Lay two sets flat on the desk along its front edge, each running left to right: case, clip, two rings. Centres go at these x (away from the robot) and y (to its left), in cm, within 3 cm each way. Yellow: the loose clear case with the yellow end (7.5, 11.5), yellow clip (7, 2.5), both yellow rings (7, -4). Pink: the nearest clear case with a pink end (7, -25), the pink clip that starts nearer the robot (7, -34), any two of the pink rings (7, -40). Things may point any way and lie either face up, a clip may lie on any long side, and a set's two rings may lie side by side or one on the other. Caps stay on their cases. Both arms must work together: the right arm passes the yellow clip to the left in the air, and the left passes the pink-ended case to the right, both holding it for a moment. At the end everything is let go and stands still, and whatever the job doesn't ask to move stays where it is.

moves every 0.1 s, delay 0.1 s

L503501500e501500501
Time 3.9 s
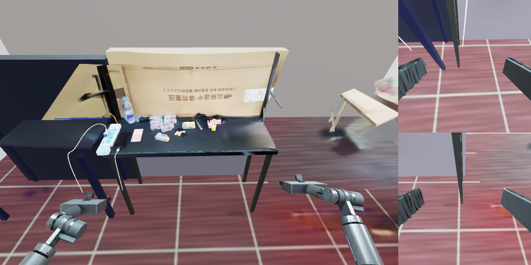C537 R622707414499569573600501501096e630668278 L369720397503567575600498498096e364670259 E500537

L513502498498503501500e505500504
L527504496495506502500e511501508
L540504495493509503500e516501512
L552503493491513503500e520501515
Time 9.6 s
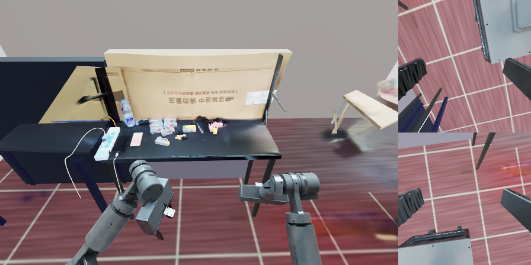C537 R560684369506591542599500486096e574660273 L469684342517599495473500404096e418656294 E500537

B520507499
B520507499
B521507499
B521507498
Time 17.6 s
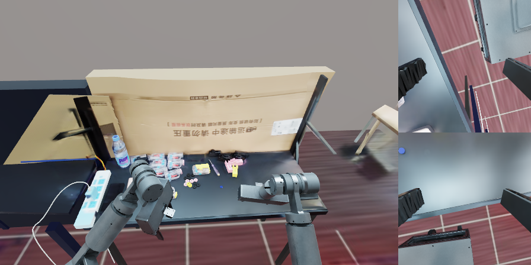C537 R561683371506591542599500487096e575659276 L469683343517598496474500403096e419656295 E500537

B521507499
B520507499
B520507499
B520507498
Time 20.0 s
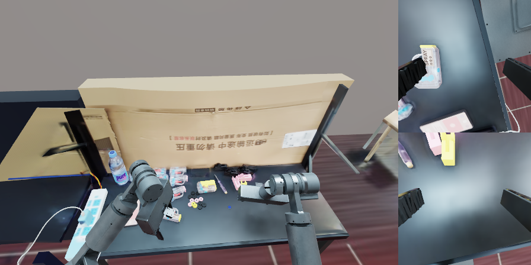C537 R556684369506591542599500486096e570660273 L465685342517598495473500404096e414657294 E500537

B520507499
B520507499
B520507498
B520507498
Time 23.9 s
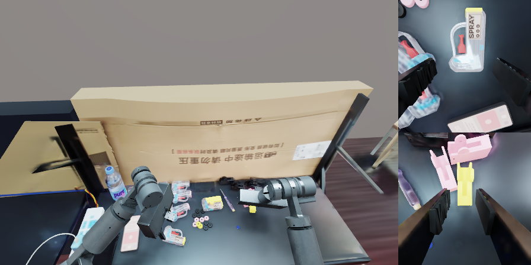C538 R561688369507591542599500485031e580661273 L469689343517598495473500404070e412657296 E500537

R501508499e511505501 L500508499
R501508500e512505503 L500507499e490502505
R501507501 L499507500e488502506
R500506499 L498507501
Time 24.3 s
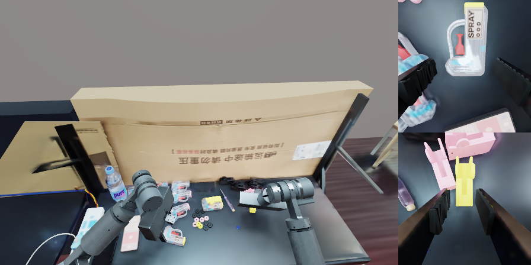C538 R561692369507591542599500485031e583662273 L469692342517598495473500404070e409658296 E500537

R501506499 L500506500
R501505500500500501500 L500505500
R500504500 L500504500
R500504500e507503502 L500504499e492501505
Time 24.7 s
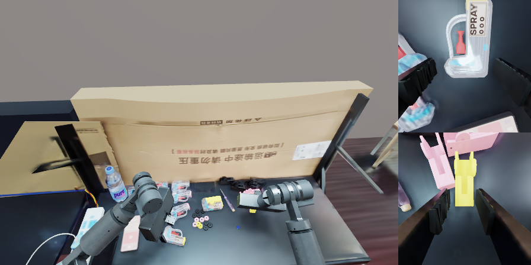C538 R561694369506591542599500486031e584663272 L469694343517598496474500404070e407658296 E500537

R501504500e508503503 L499504499e491501505
R502504500 L498504501
R500503500 L500503500
R500503500 L500503500
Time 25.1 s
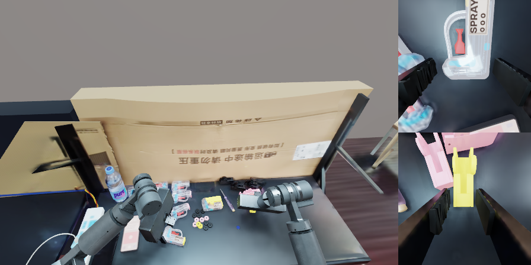C538 R561695369506591542599500485031e586664272 L469696343517598496473500404070e405658297 E500537

R500502500 L500503500
R500502499 L500502500
R500503499 L500502500
R500503500 L500503500e494500504
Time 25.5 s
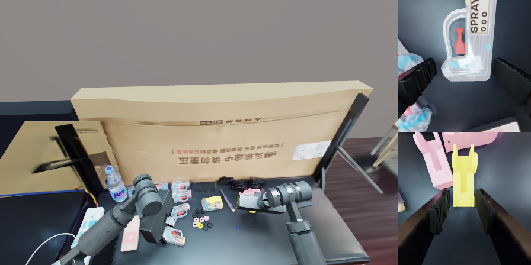C538 R561696369506591542599500485031e586664272 L469697343517598496474500404070e405659297 E500537

R500502500 L500503499e493500505
R501502500 L499502500
R501503500 L499502500
R500503500 L500502500
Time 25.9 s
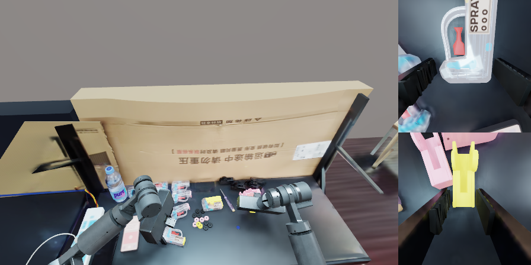C538 R561697369506591542599500486031e587664271 L469698342517598496473500404070e403659298 E500537

R500502500 L500503500
R500502499 L500503500
hold
Re504501503
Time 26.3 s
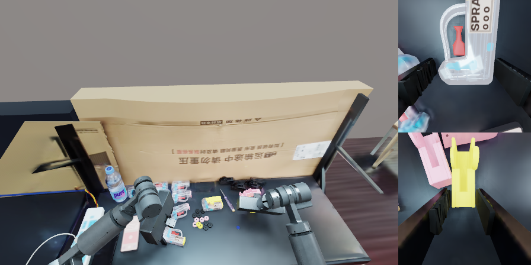C538 R561698368506591542599500485031e587664271 L469699342517598496474500404070e403659298 E500537

Re504501503
hold
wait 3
R500500500500500500495 L500500500499499500495
R500500500500500500495 L500500500499499500495
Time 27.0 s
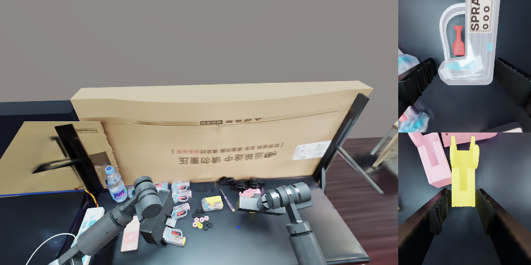C538 R561698368506591542599500485030e588665271 L469699342517598495474500404069e403659298 E500537

R500500500500500500493 L500499500500500500493
R500500500500500500493 L500499500500500500493
R500500500500500500493 L500500500500500500493
R500500500500500500493 L500500500500500500493
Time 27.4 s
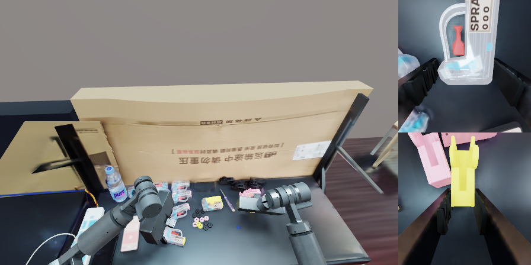C538 R561698368506591542599500485023e588665271 L469699342517598495474500404060e403659298 E500537

R500500500500500500495 L500500500500500500493
R500500500500500500507 L500500500500500500493
L500500500500500500495
L500500500500500500495
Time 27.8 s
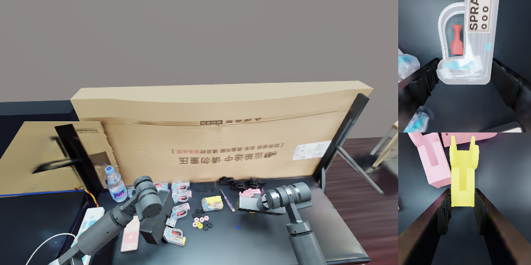C538 R561698368506591542599500486023e588665271 L469699342517598495474500404056e403659298 E500537

R500494500 L500496500500500500507
R500488500 L500493500
R500486501 L500492500
R500486501 L500491500
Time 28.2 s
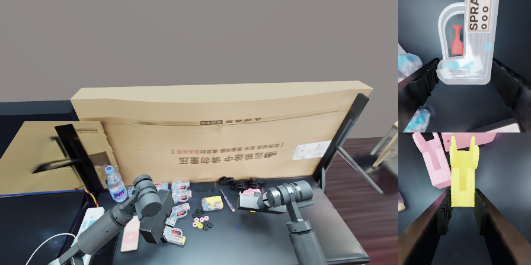C538 R562695368506591542599500485023e587664273 L469697342517598495474500404056e404658298 E500537

R500486501 L500491501
R500486500 L500491501
R500486500 L501491500
R500487501 L501492500
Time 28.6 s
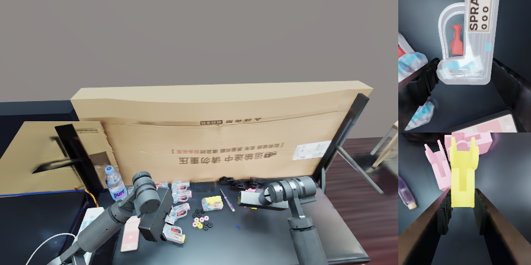C538 R562689368506591542599500485023e586663275 L469693342517598495474500404056e404658299 E500537

R499493501 L500496500e497499505
Le496499504
hold
hold
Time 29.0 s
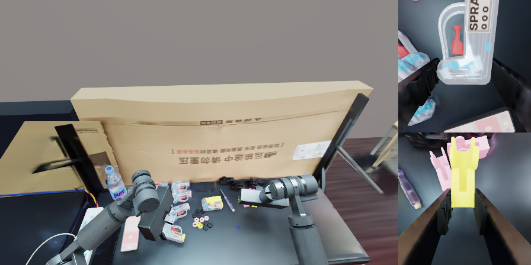C538 R562687368506591542599500485023e585662276 L469692342517598495474500404056e404658300 E500537

hold
L490503493500497500500e494507489
L466509476500490499500e481521463
L446513463500484500500e471528444
L454511468499487501500e475520454
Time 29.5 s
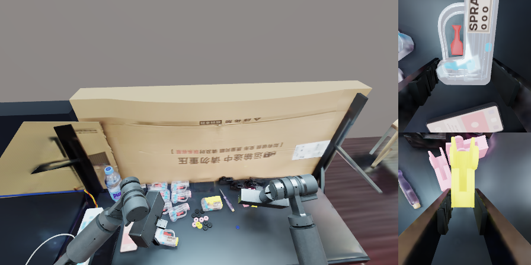C538 R562687368506591542599500485023e585662276 L459694336518598498484501401056e400662292 E500537

L481505486499495500500e489507481
L496501497
hold
hold
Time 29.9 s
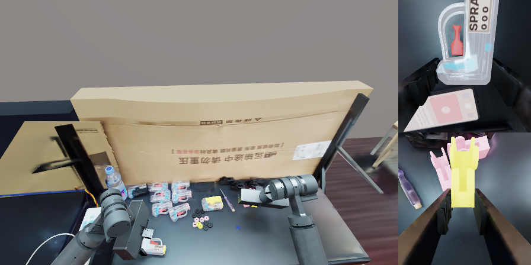C538 R561687368506591542599500485023e585662276 L450696330518598498492500400056e394666282 E500537

hold
L500503500e499501499
L500509500e497502496
L500510500e496502495
L500505499e498501498
hold
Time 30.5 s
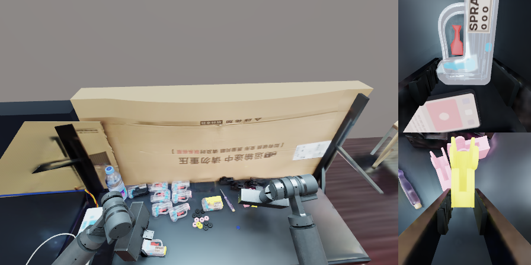C538 R561687368506591542599500485023e585662276 L450698330518598498492500400056e393667281 E500537

hold
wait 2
L500500500500500500514
L500500500500500500513
hold
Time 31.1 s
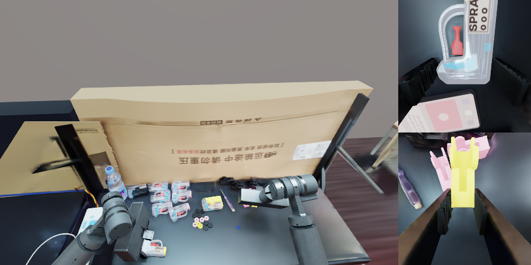C538 R561687368506591542599500485023e585662276 L450699330518598498492500400067e393667281 E500537

hold
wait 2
L500494500
L500488500
L500486501
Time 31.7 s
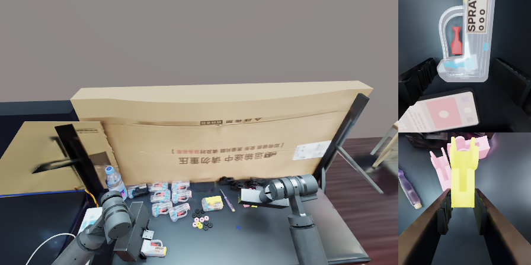C538 R561687368506591542599500485023e585662276 L450697330517598498492500400069e394667281 E500537

L500490501
L501496501
hold
hold
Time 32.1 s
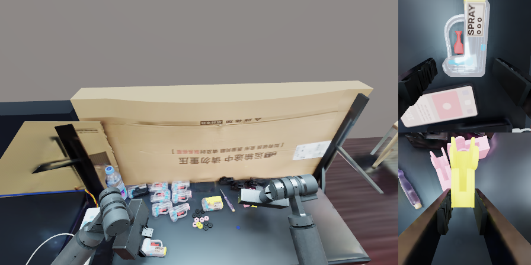C538 R561687368506591542599500485023e585662276 L450694330518598498492500400069e395666283 E500537

hold
L500496500500500500460
L500493500500500500460
L500496500500500500483
L500499500500500500494
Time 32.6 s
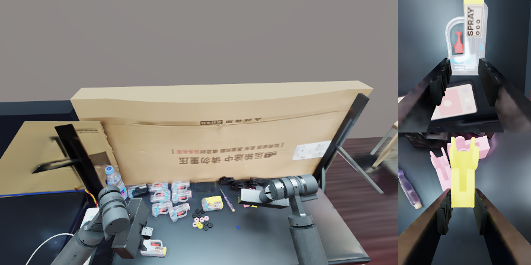C538 R561687368506591542599500485023e585662276 L450692330517598498492500400032e396666283 E500537

hold
hold
hold
L508500504501497499500e503499500
L527501513502492495500e511497501
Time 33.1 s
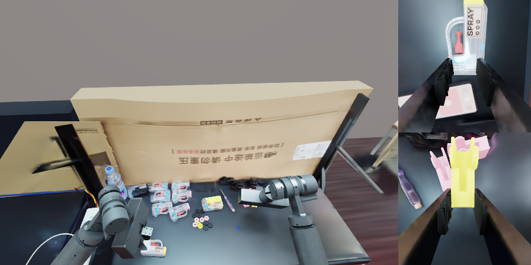C538 R561687368506591542599500485023e585662276 L451692331518598499493500400028e397665283 E500537

L550501523502486491500e521494502
L567500531503481488500e529491502
L573497533503480487500e532489502
L573494531502481486500e532488502
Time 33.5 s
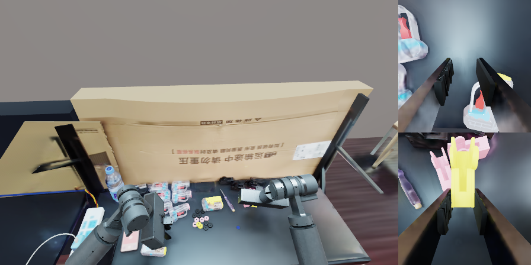C538 R561687368506591542599500485023e585662276 L475692342532594509518503402028e406663284 E500537

L568491527502483486500e530488500
L553491520502487489500e524490500
L533494511501493494500e514493500
L512498503500498498500e506497501
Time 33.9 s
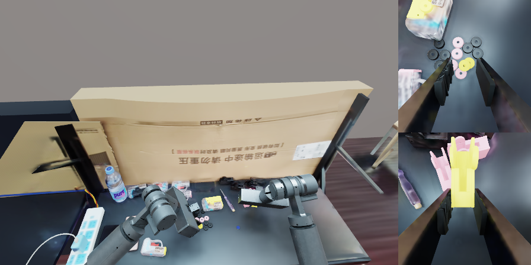C538 R561687368506591542599500485023e585662276 L501689352545587520540501408028e417659284 E500537

L502499500
hold
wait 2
L500509501e497502498
L500526501e492505495
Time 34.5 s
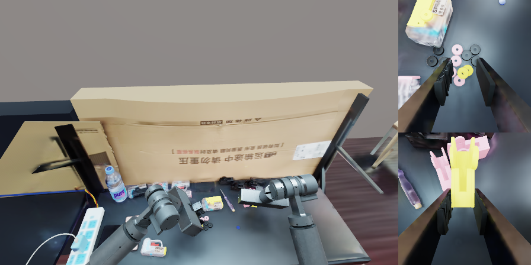C538 R561687368506591542599500485023e585662276 L502689353546586521541500409028e418658284 E500537

L498529500e491506494
L498515499e496503496
L499503499
L500500500
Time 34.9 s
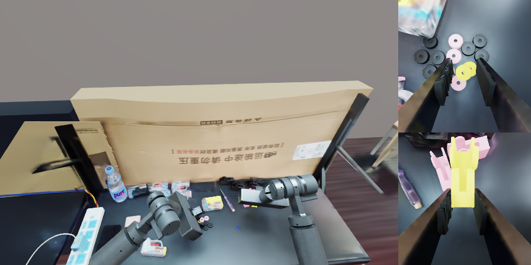C538 R561687368506591542599500485023e585662276 L502697353546586521541500409028e416659282 E500537

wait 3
L502500498e502500498
L506500495e505499496
L506501495e505499495
L503501497e502499498
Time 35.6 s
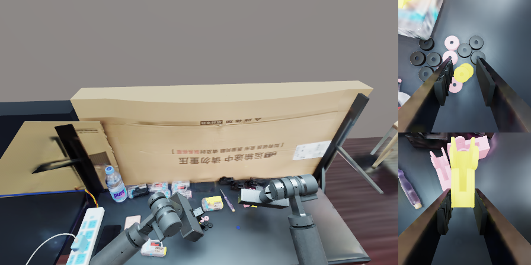C538 R561687368506591542599500485023e585662276 L504697352546586521541500409028e416659281 E500537

hold
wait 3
L500501500e500500500
L500503500e499501499
L500504499e499501499
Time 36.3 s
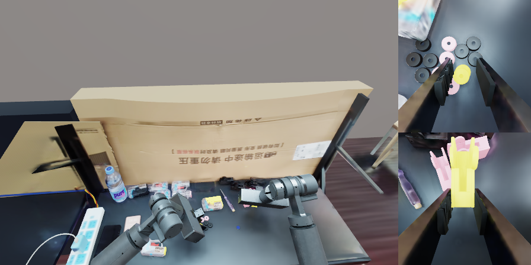C538 R561687368506591542599500485023e585662276 L504698351546586521541500409028e417659281 E500537

L500503499e500500499
hold
hold
hold
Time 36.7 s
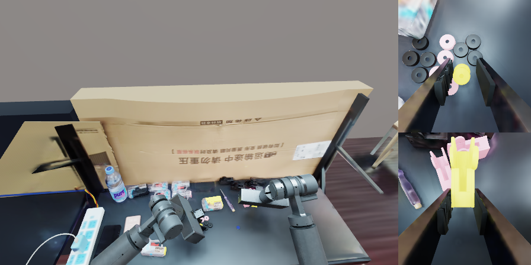C538 R561687368506591542599500485023e585662276 L504699351546586521541500409028e417659280 E500537

hold
L500500500500500500495
L500500500500500500495
L500500500500500500493
L500500500500500500493
hold
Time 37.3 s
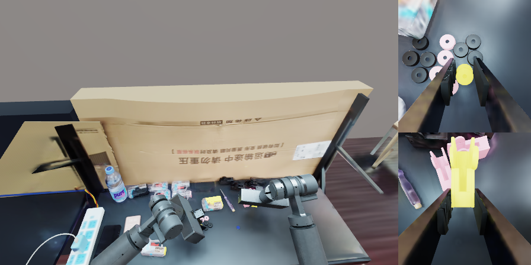C538 R561687368506591542599500485023e585662276 L504699351546586521541500409020e417659280 E500537

hold
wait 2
L500494500
L500488500
L501485501e493499516
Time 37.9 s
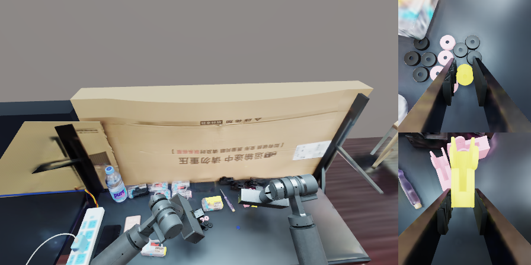C538 R561687368506591542599500485023e585662276 L504697351546587520541500409019e417659281 E500537

L501488501e488500519
L498495502
hold
hold
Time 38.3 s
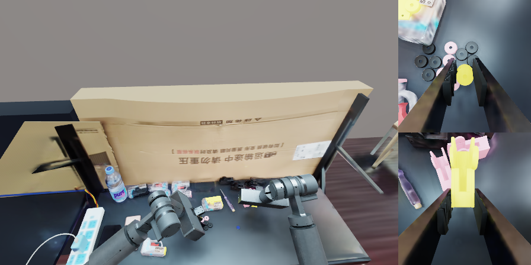C538 R561687368506591542599500485023e585662276 L504693351546586521541500409019e414659285 E500537

hold
L497504482e495506487
L491508448500501500500e484515463
L490508440e481515459
L495504469e490507479
